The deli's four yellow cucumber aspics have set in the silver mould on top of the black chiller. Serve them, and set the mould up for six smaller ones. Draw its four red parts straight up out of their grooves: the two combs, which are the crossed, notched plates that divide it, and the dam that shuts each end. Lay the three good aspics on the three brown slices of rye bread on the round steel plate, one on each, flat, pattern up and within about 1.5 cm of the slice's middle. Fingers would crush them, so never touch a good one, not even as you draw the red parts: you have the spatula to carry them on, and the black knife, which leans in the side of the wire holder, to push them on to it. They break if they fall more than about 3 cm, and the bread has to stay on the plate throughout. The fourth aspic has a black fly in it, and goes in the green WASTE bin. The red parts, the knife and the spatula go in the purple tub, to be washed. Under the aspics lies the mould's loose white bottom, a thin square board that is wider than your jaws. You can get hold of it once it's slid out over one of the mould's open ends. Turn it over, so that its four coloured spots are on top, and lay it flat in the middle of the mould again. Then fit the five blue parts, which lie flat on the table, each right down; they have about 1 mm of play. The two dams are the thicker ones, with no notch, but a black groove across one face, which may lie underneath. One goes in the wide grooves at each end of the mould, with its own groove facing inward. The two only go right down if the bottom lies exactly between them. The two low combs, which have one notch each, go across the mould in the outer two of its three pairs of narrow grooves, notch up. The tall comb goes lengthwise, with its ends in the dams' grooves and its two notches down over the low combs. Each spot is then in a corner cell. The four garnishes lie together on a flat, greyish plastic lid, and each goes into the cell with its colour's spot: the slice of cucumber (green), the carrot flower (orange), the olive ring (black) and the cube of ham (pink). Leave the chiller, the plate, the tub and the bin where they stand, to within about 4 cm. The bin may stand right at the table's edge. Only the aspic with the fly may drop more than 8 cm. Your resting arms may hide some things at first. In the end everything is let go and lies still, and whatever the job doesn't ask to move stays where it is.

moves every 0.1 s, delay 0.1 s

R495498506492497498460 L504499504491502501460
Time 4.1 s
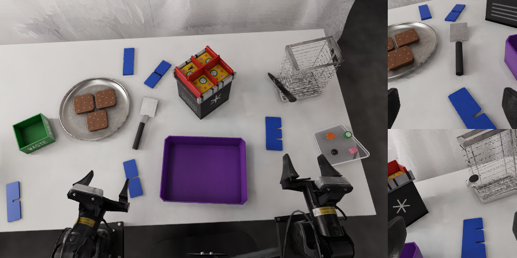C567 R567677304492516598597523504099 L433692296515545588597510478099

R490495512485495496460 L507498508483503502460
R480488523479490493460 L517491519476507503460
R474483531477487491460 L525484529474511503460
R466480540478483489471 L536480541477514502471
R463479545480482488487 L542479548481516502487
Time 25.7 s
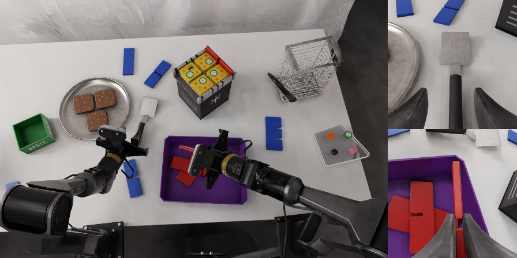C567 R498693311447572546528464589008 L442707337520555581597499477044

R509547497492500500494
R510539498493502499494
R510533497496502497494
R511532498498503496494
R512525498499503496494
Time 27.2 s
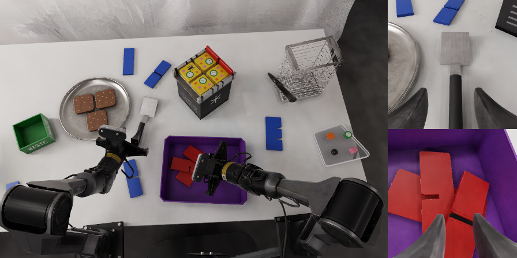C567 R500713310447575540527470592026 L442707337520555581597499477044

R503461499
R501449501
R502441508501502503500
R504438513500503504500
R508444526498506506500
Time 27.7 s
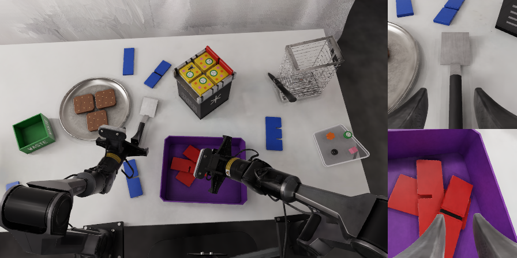C567 R502699310450576541528469591026 L442707337520555581597499477044

R511451537497509507500
R515461551497512508500
R517468559497514509500
R518474565496515509500
R518477567496515509500
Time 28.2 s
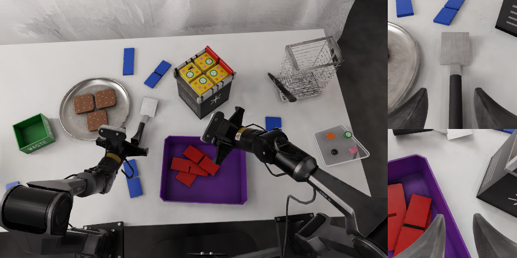C567 R508683328450574545544477587026 L442707337520555581597499477044

R518477568496515509500
R519476568496515509500
R519476568496516508500
R520476568496516509500
R519478564496516509500
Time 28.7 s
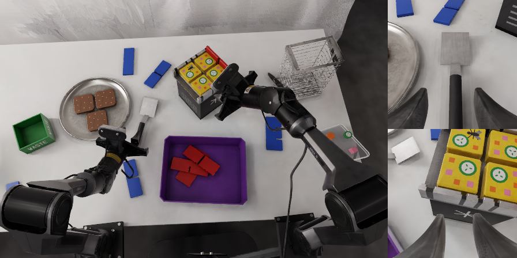C567 R515676355453573550564489576026 L442707337520555581597499477044

R520480560497515507500
R516483549497512506500
R513484540498510505500
R509489524499506503500
R505492512500503501500
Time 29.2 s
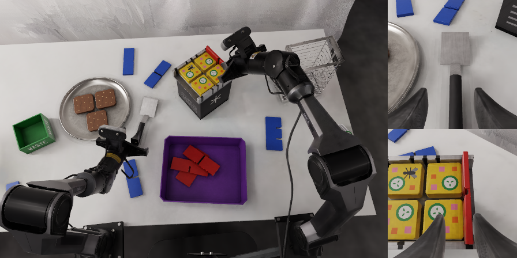C567 R520671377456572554577499564026 L442707337520555581597499477044

R502493505
R501493504
R501493504
R501493503
R501495503
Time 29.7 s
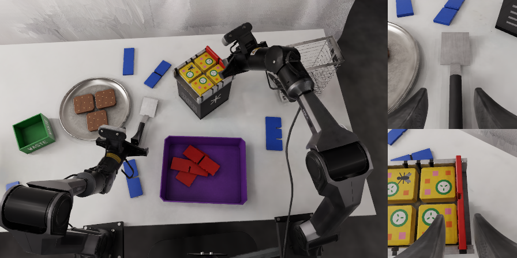C567 R521670378457572554578499563026 L442707337520555581597499477044

R501496502
R501498501
hold
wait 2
R495509507
R490519514501500500500
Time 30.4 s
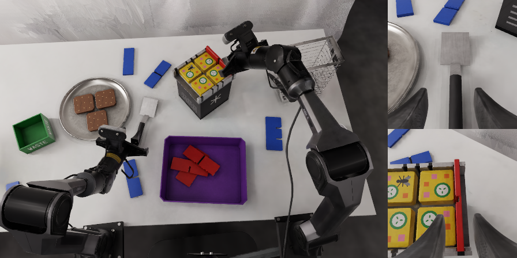C567 R521669379457572555578499562026 L442707337520555581597499477044

R486525519
R483526520
R482520518
R483515517503500501500
R488507512503500502500
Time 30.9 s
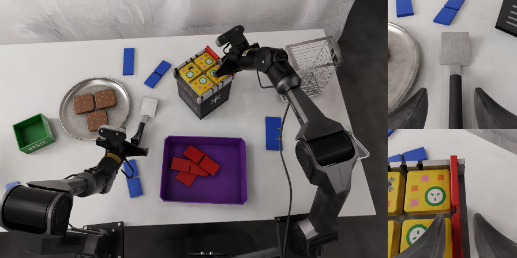C567 R517680385458573554579499562026 L442707337520555581597499477044

R492501507
R495497503502500501474
R495495502502500501474
R496496502502500501488
R496496502502500501494
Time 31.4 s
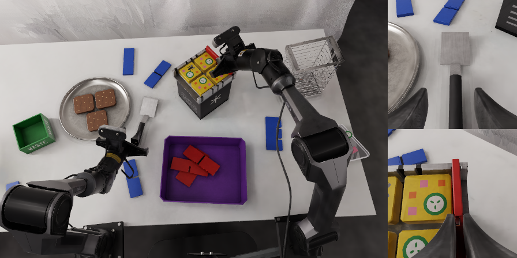C567 R515682387458572555579499562008 L442707337520555581597499477044

R496497502502500501494
R497497502501500501494
R498497502
R498497502
R498497502
R499497502
R499484501
R500471501
R501459501
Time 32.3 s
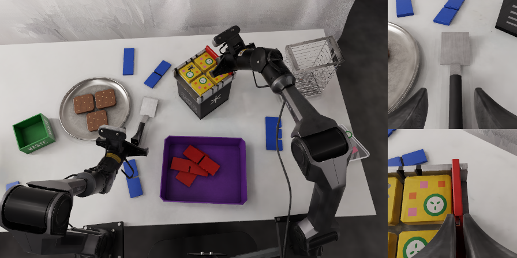C567 R515681387458573554578499562008 L442707337520555581597499477044

R502451500
R501452492503500500494
R501456483503499499494
R501480459501494495494
R499497441500490493494
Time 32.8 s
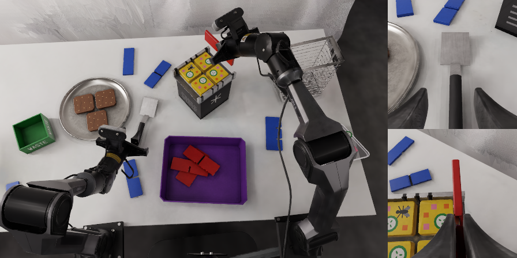C567 R514664386456569558578498562008 L442707337520555581597499477044

R498510431501487491494
R497514429502486491494
R496512430503486492494
R497511430503487492494
R497511430504487493494
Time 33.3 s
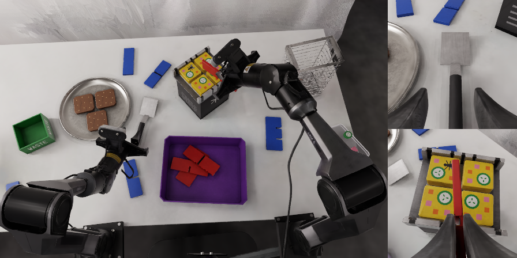C567 R513665360454572552566488575008 L442707337520555581597499477044

R497513429503487493494
R498514429504487492494
R498516429503487491494
R500520433504487490494
R501525437504489490494
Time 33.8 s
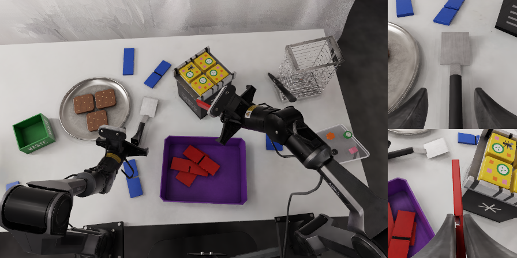C567 R511668331449572548549478584008 L442707337520555581597499477044

R502533447505492491494
R503538456506494492494
R504545469506496493494
R505549478506497494494
R505556487503498496494
